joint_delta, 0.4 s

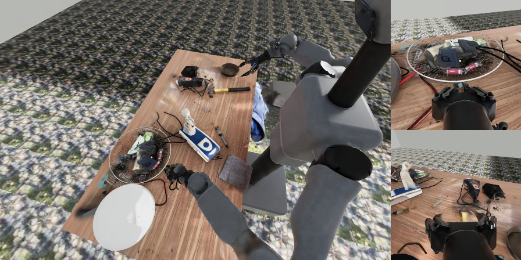R joints -132 53 110 121 49 -33 -52, 293 -462 208, 76 28 -59, 35 -94 1, 88. L joints 162 29 -97 -100 -92 4 -20, 605 227 8, 74 -27 -61, -34 -94 0, 12. Camera 369 441 824, 13 -52 -84, -97 -25 0

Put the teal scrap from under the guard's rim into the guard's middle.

L491465504461509507495488
